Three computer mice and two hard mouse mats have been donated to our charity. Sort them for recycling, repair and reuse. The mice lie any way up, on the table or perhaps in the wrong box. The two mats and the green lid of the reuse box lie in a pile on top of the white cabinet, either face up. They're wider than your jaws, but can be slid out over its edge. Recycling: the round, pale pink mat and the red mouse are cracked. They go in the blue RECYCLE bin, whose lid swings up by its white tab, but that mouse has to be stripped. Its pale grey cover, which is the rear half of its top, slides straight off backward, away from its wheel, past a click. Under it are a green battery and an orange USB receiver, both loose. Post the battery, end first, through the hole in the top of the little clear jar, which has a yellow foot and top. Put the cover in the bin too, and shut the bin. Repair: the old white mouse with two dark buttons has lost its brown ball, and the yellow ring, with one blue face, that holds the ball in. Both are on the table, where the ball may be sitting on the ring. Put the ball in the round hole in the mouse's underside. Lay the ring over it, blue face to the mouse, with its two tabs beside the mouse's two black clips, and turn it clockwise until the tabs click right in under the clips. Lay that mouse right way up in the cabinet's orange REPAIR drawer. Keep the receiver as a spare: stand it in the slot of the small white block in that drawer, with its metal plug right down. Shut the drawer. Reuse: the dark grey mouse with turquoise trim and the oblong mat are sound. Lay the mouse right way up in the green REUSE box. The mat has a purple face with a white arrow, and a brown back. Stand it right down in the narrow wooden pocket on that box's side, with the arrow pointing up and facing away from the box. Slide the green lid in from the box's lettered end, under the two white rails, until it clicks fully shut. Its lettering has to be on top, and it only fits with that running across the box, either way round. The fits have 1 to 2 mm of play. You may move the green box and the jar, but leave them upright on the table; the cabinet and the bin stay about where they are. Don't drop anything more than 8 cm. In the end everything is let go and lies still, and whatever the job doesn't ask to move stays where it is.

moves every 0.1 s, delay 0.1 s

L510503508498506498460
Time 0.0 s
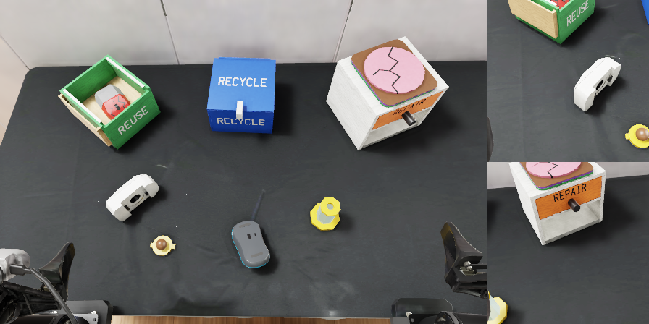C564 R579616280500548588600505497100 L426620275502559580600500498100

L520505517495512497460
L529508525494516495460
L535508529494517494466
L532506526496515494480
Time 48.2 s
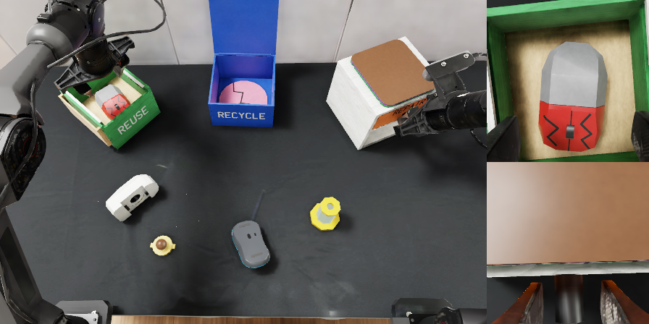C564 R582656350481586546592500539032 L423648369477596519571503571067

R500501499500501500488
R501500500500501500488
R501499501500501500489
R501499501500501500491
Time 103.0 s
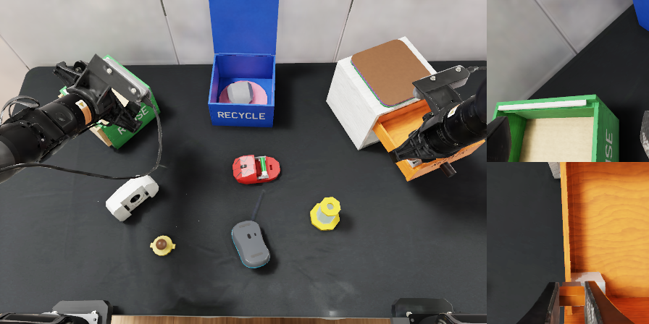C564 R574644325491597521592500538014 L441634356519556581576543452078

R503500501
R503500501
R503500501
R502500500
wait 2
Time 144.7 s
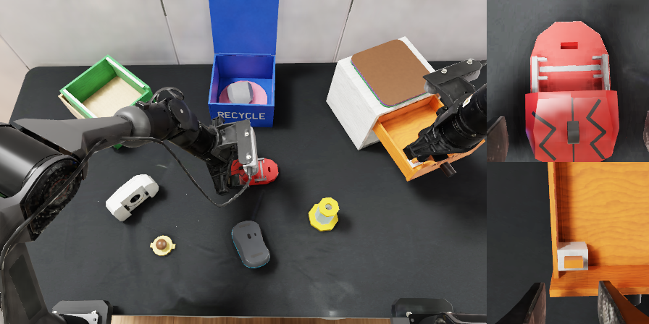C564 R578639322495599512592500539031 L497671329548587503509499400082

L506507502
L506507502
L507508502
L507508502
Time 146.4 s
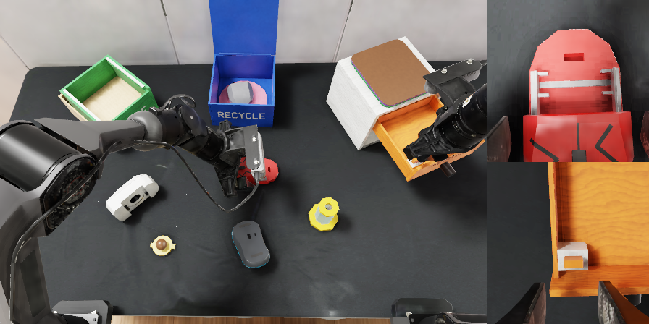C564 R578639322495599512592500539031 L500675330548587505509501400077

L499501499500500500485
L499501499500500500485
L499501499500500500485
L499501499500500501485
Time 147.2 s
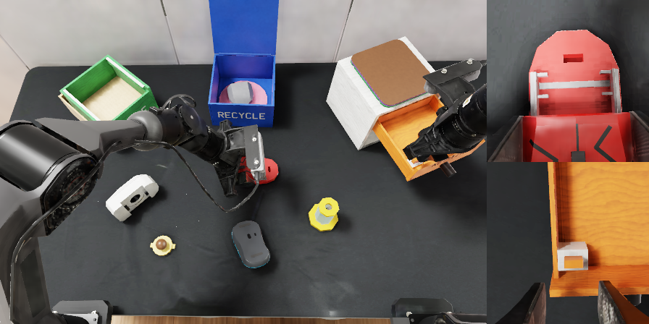C564 R578639322495599512592500539031 L500675330548587505508501400060

L499501499
hold
L500486499
L499471499
L499455507499496502490
L501442516498492503490
L502442526498485505490
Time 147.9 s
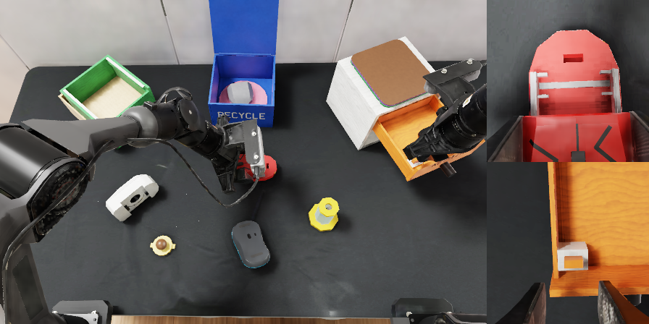C564 R578639322495599512592500539031 L499669331546589505511500401060

L501448530498480506490
L499458530498478506490
L498465529499477505490
L498471528499476504490
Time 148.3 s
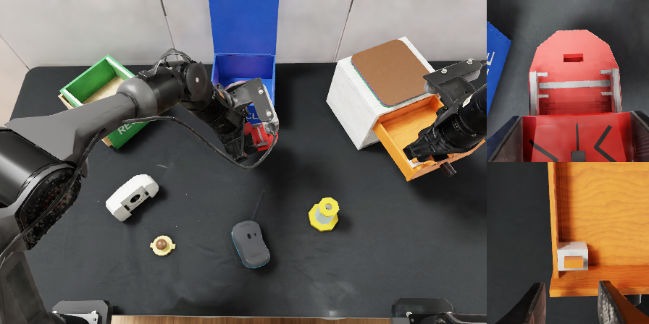C564 R578639322495599512592500539031 L500654340538592512531499405060

L498477527499476504490
L498481527500476503490
L498483527501475502490
L498484527502475501490
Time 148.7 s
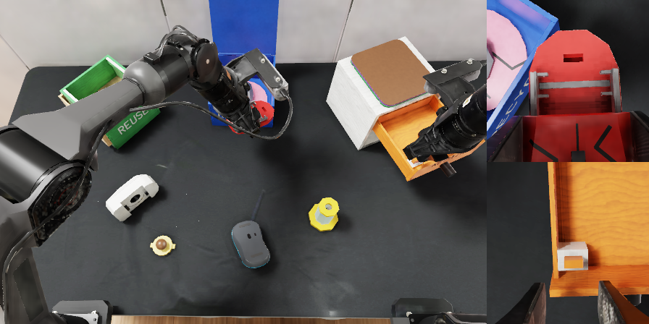C564 R578639322495599512592500539031 L499649348529594519555500416060

L498485527502475501490
L498486526503476500490
L498487526503475499490
L498488526504475498490
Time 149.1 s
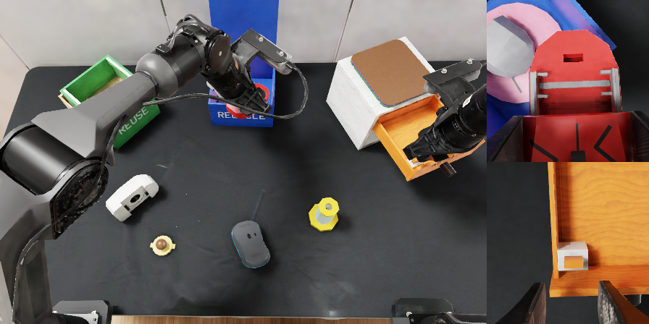C564 R578639322495599512592500539031 L498646357520594528578503437060

L498488526505475498490
L497489526506476498490
L497489526507476497490
L497491525507476496490
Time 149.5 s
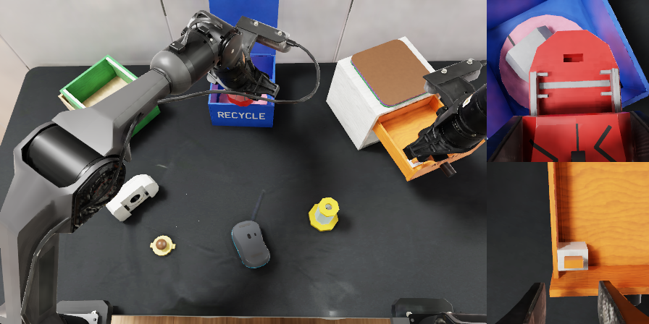C564 R578639322495599512592500539031 L498646364512592537592504460060

L498493523507478496490
L498493518506483497490
L499494515505488497490
L499494513505490497490
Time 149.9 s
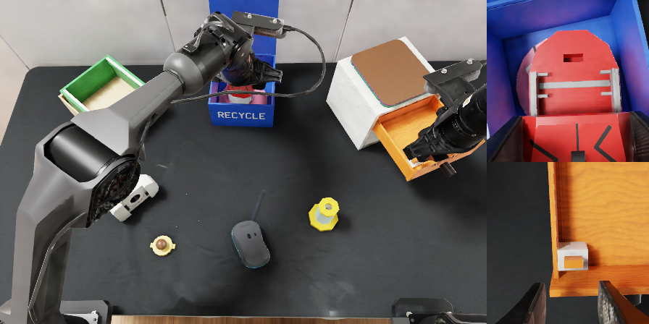C564 R578639322495599512592500539031 L497648369506590542598503480060

L500494512505492497490
L500494512506492497490
L502494513506493497490
L502493514507493497490
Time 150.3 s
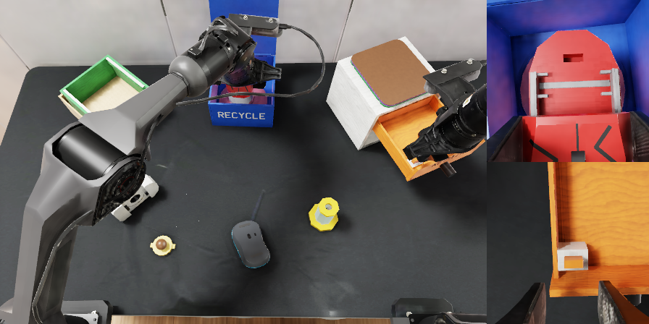C564 R578639322495599512592500539031 L496650371503590544599502488060

L502492512506495497490
L503490511506497498490
L503487509505499498490
L503487508505499498490
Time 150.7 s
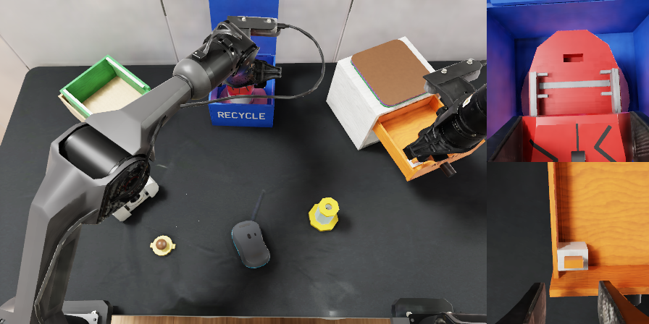C564 R578639322495599512592500539031 L496652372501589545600502493060

L503486507504500498490
L503486507504500498490
L502488506504500499490
L501492504
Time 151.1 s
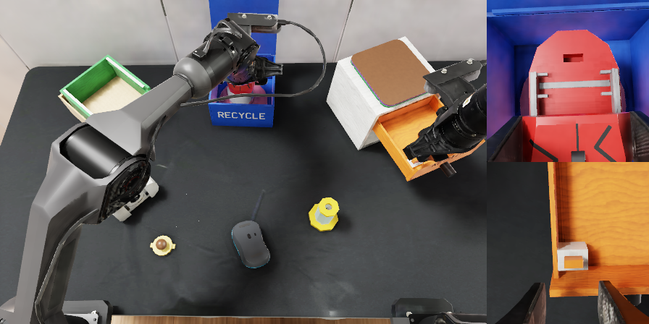C564 R578639322495599512592500539031 L497650373502588547600501494060

L501495502
L501496501
L501498500
hold
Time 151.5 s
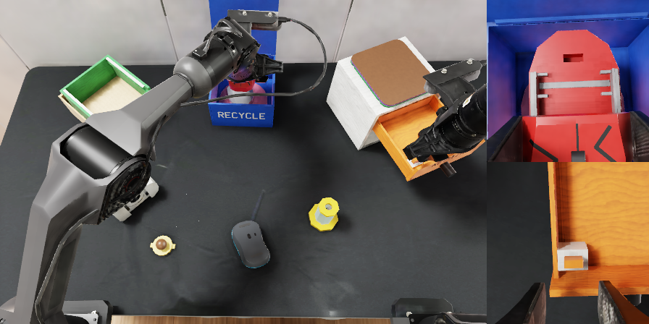C564 R578639322495599512592500539031 L497649374502587549600501494060

hold
L500510501
L501521502
L500529501
L499534500
L498532499
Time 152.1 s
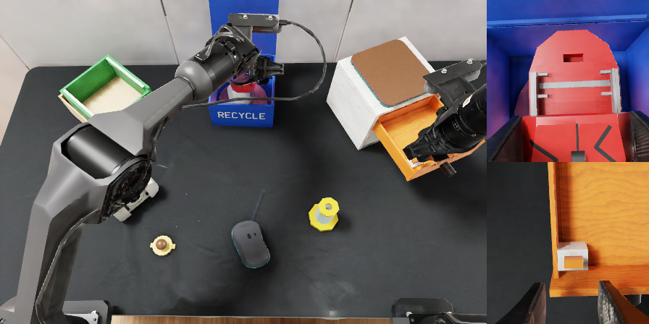C564 R578639322495599512592500539031 L498654375503586551600500494060

L498528498
L498524498
L498521499
L498520498
